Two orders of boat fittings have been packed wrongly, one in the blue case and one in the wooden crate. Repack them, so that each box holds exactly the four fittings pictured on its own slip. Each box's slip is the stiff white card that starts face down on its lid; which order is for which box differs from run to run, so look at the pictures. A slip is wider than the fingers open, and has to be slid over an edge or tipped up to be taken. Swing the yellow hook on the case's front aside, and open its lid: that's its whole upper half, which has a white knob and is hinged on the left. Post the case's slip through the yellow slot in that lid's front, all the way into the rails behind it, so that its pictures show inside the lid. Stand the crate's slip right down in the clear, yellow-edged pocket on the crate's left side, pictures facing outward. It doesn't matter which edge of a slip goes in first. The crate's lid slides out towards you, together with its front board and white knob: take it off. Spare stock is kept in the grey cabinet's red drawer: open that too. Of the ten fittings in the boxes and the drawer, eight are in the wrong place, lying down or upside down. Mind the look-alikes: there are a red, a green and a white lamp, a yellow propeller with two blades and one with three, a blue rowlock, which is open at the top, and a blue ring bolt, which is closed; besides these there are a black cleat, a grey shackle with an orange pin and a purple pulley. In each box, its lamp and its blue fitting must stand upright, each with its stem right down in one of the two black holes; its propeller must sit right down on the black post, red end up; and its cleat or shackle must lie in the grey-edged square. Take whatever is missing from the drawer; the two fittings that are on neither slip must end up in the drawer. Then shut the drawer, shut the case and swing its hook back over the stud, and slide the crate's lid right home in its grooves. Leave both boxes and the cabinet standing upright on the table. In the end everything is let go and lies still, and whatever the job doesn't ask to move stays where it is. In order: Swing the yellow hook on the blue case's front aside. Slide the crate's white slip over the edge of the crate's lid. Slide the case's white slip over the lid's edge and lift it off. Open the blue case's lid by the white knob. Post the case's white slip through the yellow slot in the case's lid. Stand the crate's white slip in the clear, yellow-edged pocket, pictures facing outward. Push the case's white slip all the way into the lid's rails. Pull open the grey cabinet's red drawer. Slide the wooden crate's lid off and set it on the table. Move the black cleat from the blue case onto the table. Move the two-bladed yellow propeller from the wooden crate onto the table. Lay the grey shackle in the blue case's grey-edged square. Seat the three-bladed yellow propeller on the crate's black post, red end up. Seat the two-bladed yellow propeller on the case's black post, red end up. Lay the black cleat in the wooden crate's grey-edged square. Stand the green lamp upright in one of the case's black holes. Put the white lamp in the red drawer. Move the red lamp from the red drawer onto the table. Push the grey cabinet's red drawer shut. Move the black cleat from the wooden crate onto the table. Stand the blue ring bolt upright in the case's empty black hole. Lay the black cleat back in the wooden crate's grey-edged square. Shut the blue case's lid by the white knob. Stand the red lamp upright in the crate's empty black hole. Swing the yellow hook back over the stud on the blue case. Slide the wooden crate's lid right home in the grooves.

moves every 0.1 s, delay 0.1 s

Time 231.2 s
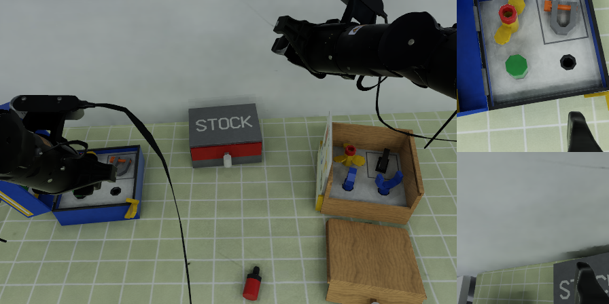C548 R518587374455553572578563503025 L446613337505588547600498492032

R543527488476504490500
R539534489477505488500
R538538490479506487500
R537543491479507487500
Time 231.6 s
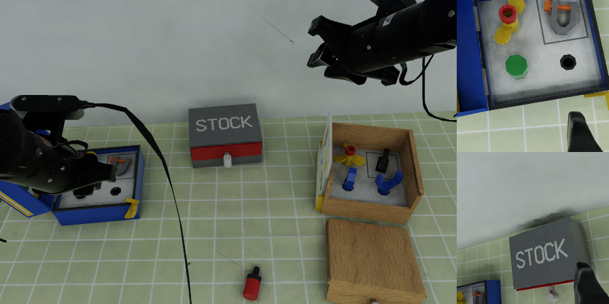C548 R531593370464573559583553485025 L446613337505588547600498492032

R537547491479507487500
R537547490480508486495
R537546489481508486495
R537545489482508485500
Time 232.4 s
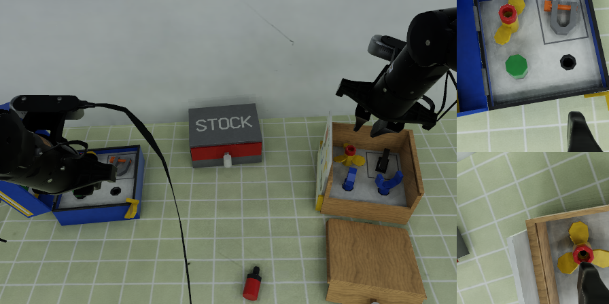C548 R552621361497596527590514460021 L446613337505588547600498492032

R532533487486507487500
R522521493491505491500
R514511497495504495500
R508505499498502497500
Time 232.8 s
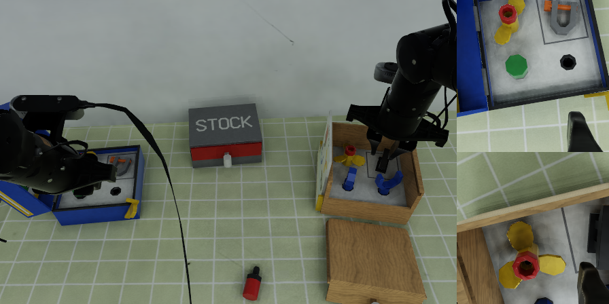C548 R560630357510598515589498455021 L446613337505588547600498492032

R507503500498502498500
R506503500498502498500
R506503500
R505502500
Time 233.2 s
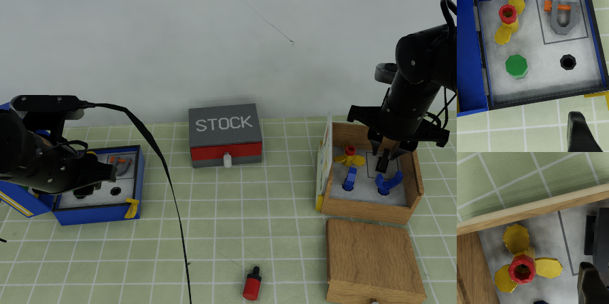C548 R561630358511598514589497454021 L446613337505588547600498492032

R504502500
R502501500
hold
hold
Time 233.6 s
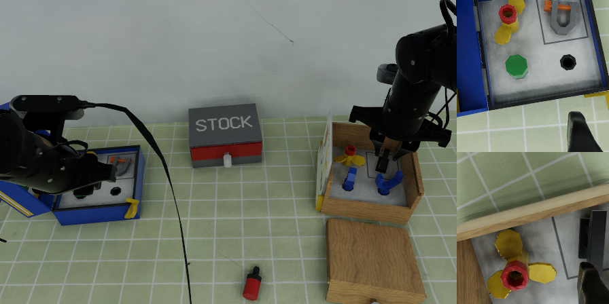C548 R562631358512598513588495453021 L446613337505588547600498492032

hold
R501509501
R502518503
R503525503500499499500
R503529503
R502521502
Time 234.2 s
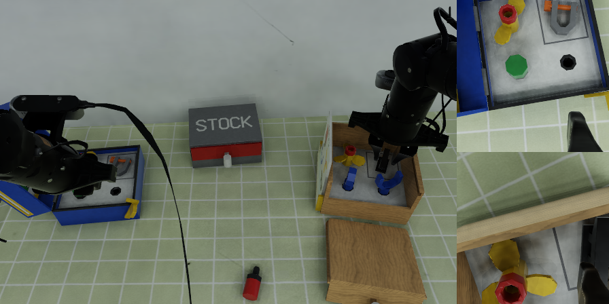C548 R563635358513598513588495453021 L446613337505588547600498492032

R501512501
R500505500
R500503500
R500503500
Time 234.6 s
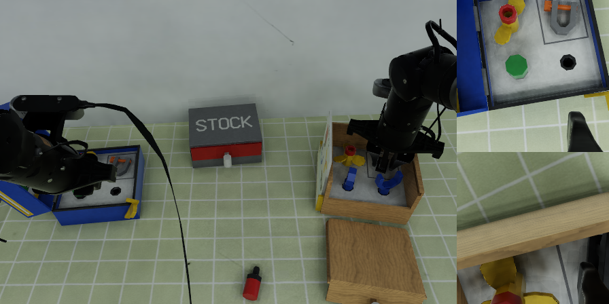C548 R563639359513598513588494454021 L446613337505588547600498492032

R500503499
R500502499500500499495
R500501499500500499495
R499500500500500500492
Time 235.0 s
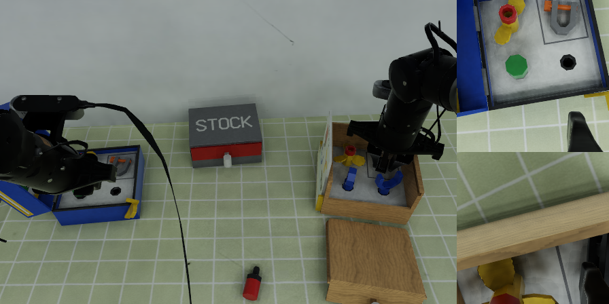C548 R563639359513598513588494453018 L446613337505588547600498492032

R498500500500500500493
R498500500500500500494
R498500500500500500495
R499500500500500500495
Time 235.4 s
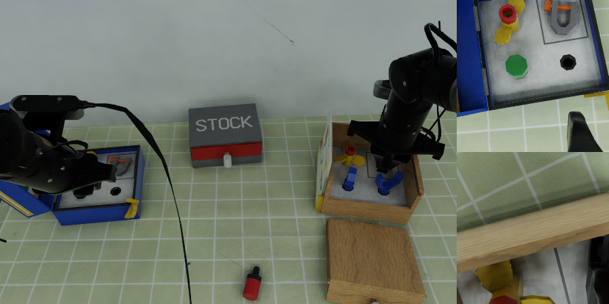C548 R563639359514598513588494453010 L446613337505588547600498492032

R500500500500500500495
R500500500500500500506
R500489500
R500479499
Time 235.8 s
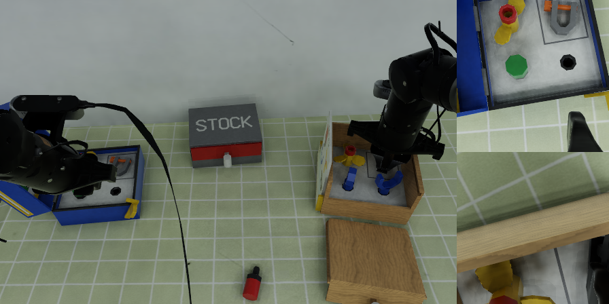C548 R563639359514598513588494453009 L446613337505588547600498492032

R500471499
R500465499
R500471500
R499480500
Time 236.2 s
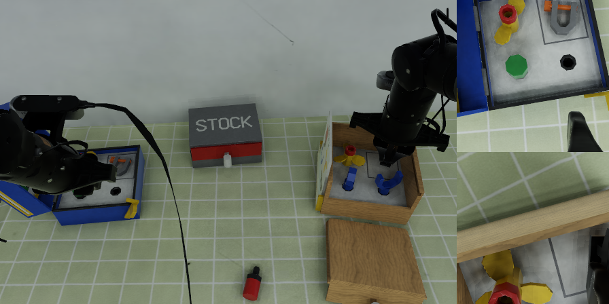C548 R564634359514598512588493452010 L446613337505588547600498492032

R499488500
R498490501
R498490501
R498490501
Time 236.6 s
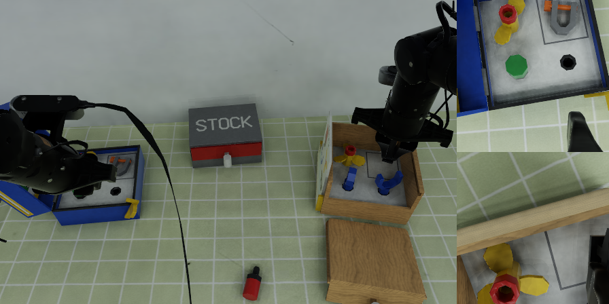C548 R564632359515598512588493452010 L446613337505588547600498492032

R499492501
R499494500
R499497500
hold
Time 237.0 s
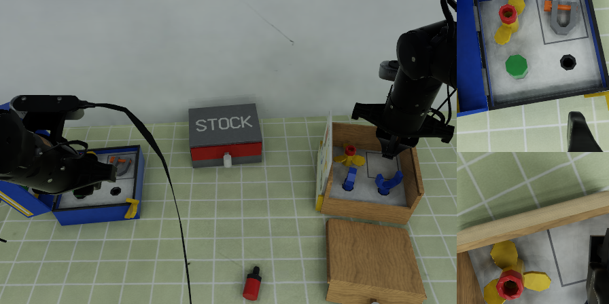C548 R564630359514598513588494453010 L446613337505588547600498492032

hold
hold
R495485499503494496500
R491470498507488492500
R474456493511481492500
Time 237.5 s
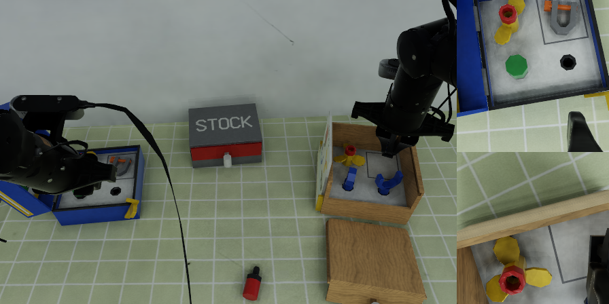C548 R563629359514598514588494454010 L446613337505588547600498492032

R461451489513476493500
R447461482510474498500
R439471479508473502500
R435483475505473506500
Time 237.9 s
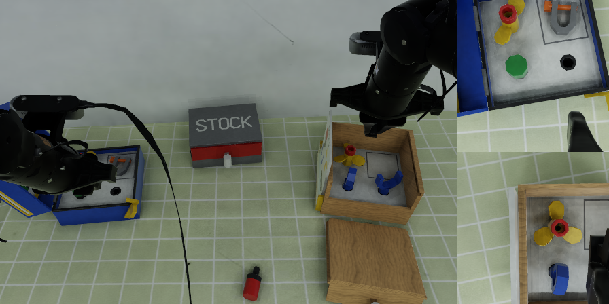C548 R549612354512594531598494479010 L446613337505588547600498492032

R431491472502474509500
R429501468500474510500
R429507466498473510500
R433521465496472508500
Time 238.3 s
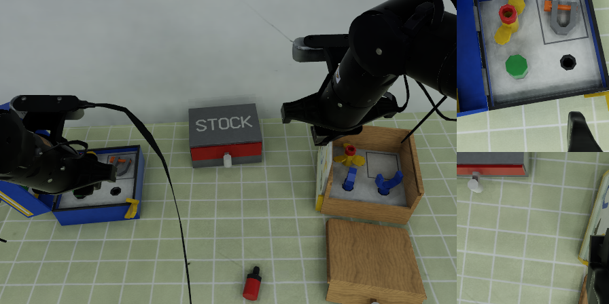C548 R526607344493594534600504509010 L446613337505588547600498492032

R438532465496470506500
R456553471495470498500
R473571478495470491500
R497579488496472485500
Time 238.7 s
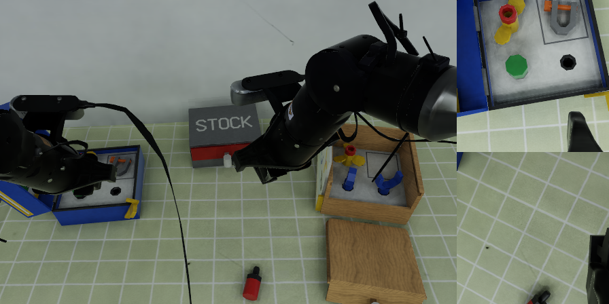C548 R508616332478594525590510541010 L446613337505588547600498492032

R513579495497475482500
R517565500498482485500
R516553502500488488500
R511540503500494493500
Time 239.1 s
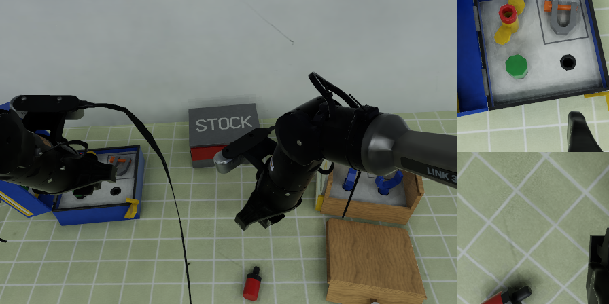C548 R511637328488598516577499564010 L446613337505588547600498492032

R507534503501497496500
R505524502
R505517502
R505512501
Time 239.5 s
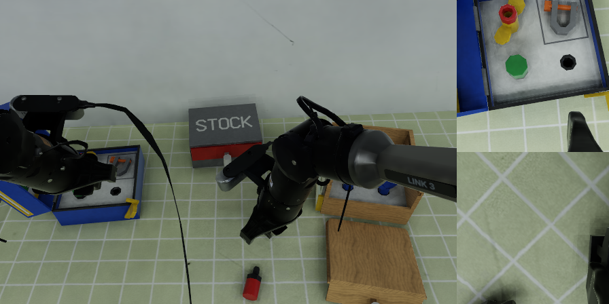C548 R512645329491598516575496566010 L446613337505588547600498492032

R505510501
R505510500
R505510500
R505509500
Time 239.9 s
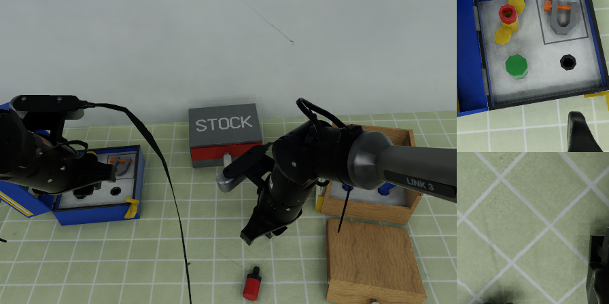C548 R513646329491598517574495567010 L446613337505588547600498492032

R503506500
R501503501
hold
hold
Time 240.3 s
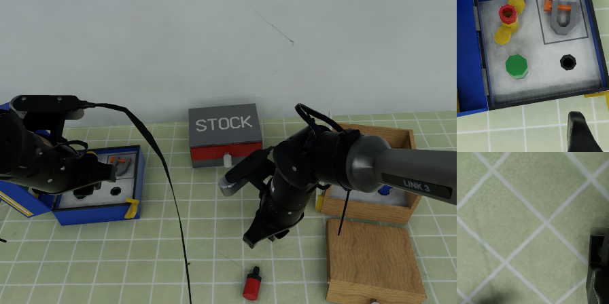C548 R514648329492598516574495567010 L446613337505588547600498492032

hold
hold
R500499500500500501514
R500499500500500501510
R502487498500500500505
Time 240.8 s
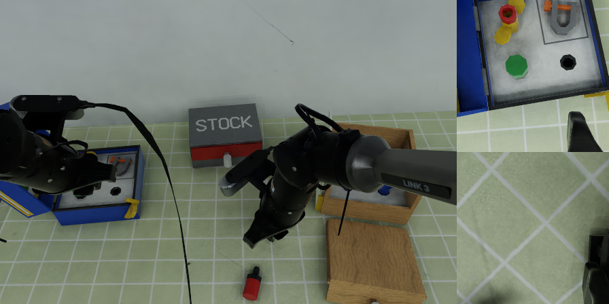C548 R514648329492598516574495567017 L446613337505588547600498492032

R503475495
R515459492501504501500
R526448490503508502500
R546448492506514504500
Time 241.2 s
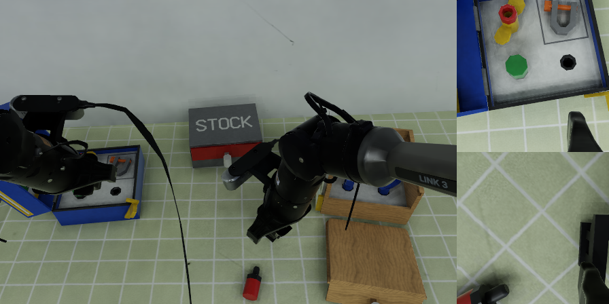C548 R515643328492598516574495567020 L446613337505588547600498492032

R561454495507518505500
R572463501509521506500
R575469507511522507500
R573472508512523507500
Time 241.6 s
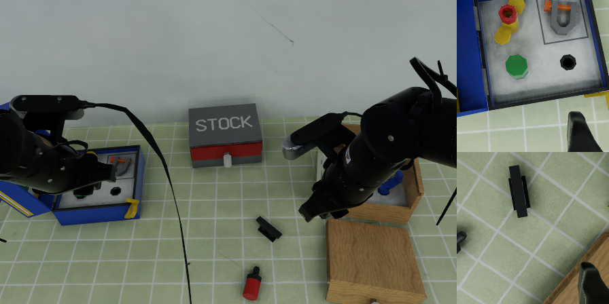C548 R536626327491596527587494550020 L446613337505588547600498492032

R569473507513523508500
R554475503513520507500
R540478501512516506500
R520485500507510505500
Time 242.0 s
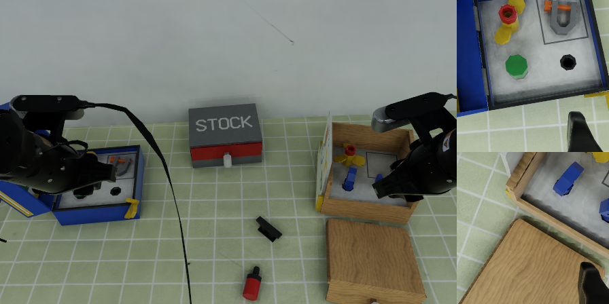C548 R556619330494592540596494529020 L446613337505588547600498492032

R507491499504505503500
R501495499502502502500
R499496499
R499497499
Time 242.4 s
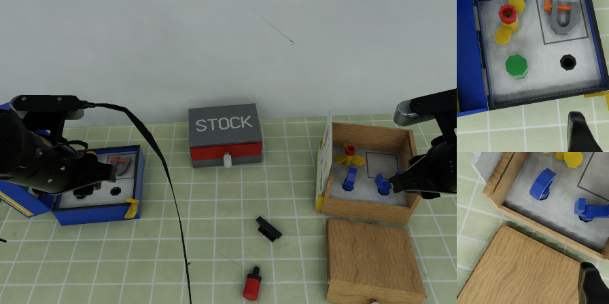C548 R561617330494589545598495522020 L446613337505588547600498492032

R499497499
R499497500
R499498500
hold
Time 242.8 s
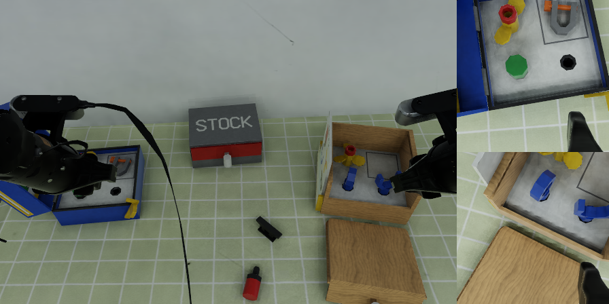C548 R561616330494589546598496521020 L446613337505588547600498492032

hold
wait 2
R490507507505502508500
R479515513509503515500
R472520519515506518500
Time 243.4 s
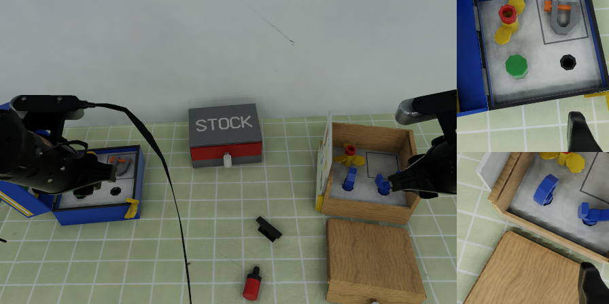C548 R559617331490587549598501519020 L446613337505588547600498492032

R470522522517508517500
R475523520517510511506
R481521516516511505506
R487521512517513497506
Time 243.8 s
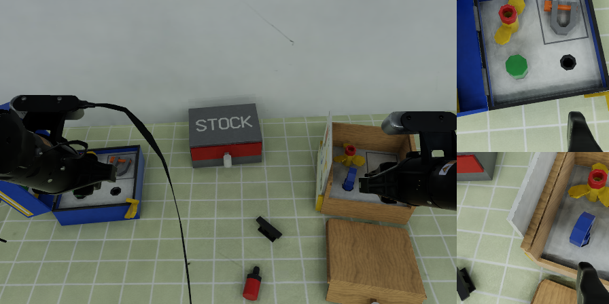C548 R549623338481573565598517510024 L446613337505588547600498492032

R492521509517515492500
R497519505515516487500
R500515501514515484500
R501510499509509487500
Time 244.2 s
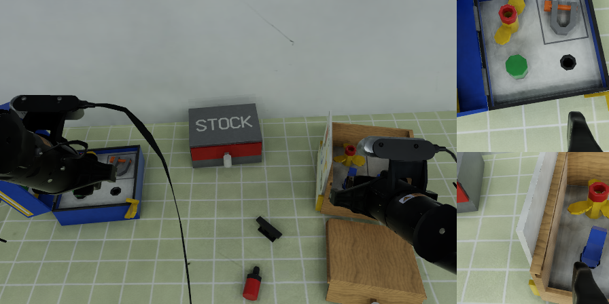C548 R546629341497560580599510496028 L446613337505588547600498492032

R502506499504504492500
R501505499500500496500
R499506499499499497500
R499506499499498497500
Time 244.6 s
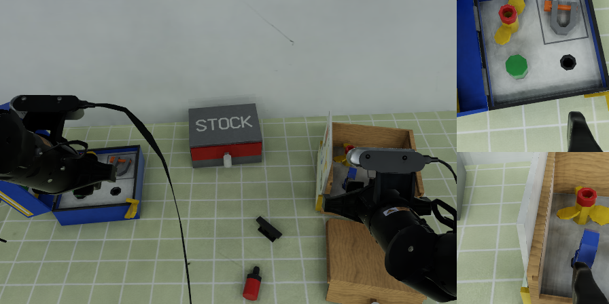C548 R546629342507554584599504490028 L446613337505588547600498492032

R499506499499498497500
R499505499
R498503499
hold
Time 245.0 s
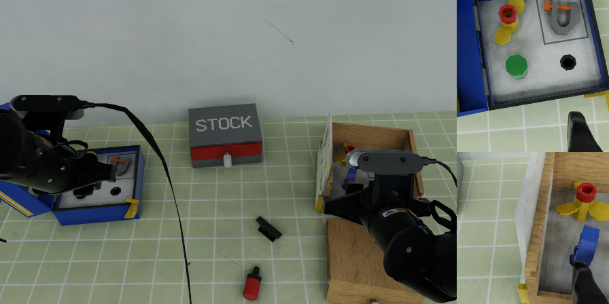C548 R547631342507555583599502490028 L446613337505588547600498492032

hold
hold
hold
hold
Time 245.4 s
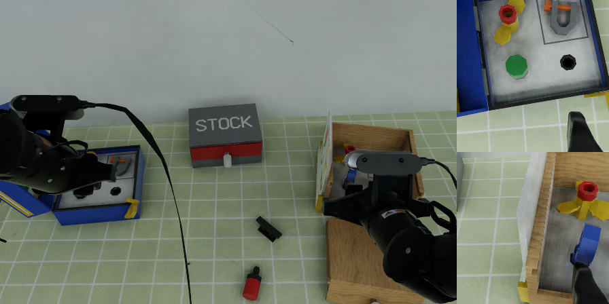C548 R547631341507555583600501491028 L446613337505588547600498492032

hold
R499501502500501500506
R497503503501502499506
R498506509
R499506516
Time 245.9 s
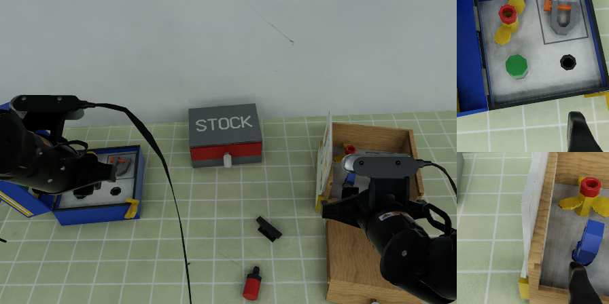C548 R546632341508555583600499491033 L446613337505588547600498492032

R499506521
R500506523501501503500
R500502517501501503500
R499499511501501503500
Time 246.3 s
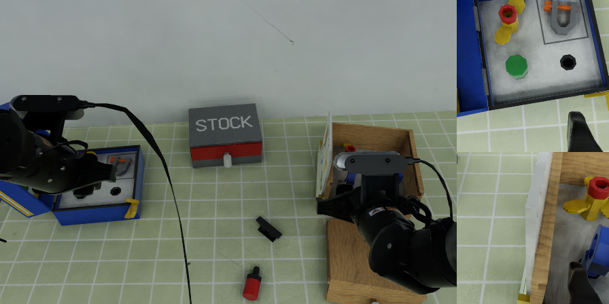C548 R546636346509555583600497491033 L446613337505588547600498492032

R498498506501501503500
R498498504500501503500
R498497504
R499497504
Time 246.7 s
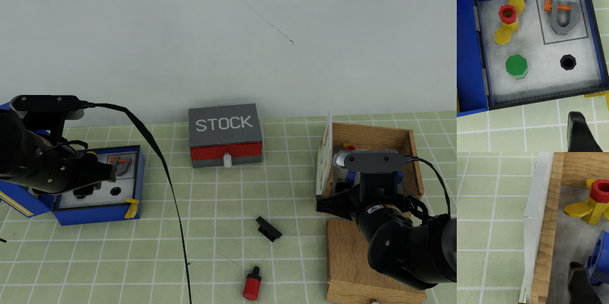C548 R546636347509555583600498491033 L446613337505588547600498492032

R499498503500501502495
R500499502500501502495
R500499501500501501492
R500500500500501501492
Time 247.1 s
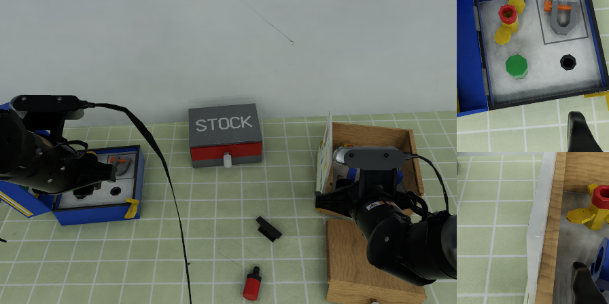C548 R546636348508554583600500490028 L446613337505588547600498492032

R500500500500500500492
R500500500500500500492
R500500500500500500492
R500500500500500500493
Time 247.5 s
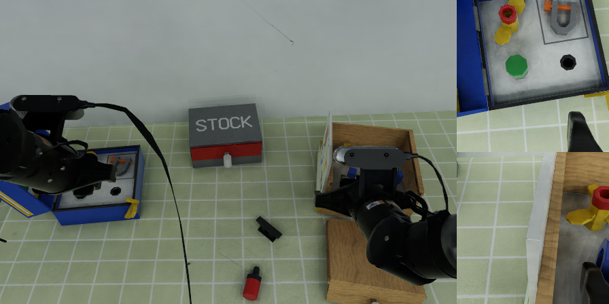C548 R546636348508554584600500490016 L446613337505588547600498492032

R500500500500500500494
R500500500500500500495
R500500500500500500495
R501487499500500500506
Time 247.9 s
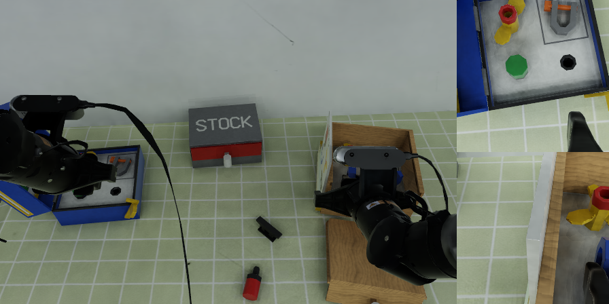C548 R546636348508554583600500490014 L446613337505588547600498492032

R501474499
R501464499
R501460500
R501472500
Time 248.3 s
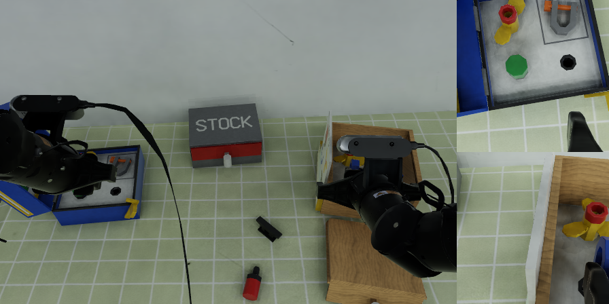C548 R546629348509555583599501489013 L446613337505588547600498492032

R500485500
R500493500
R500495500
R500494500
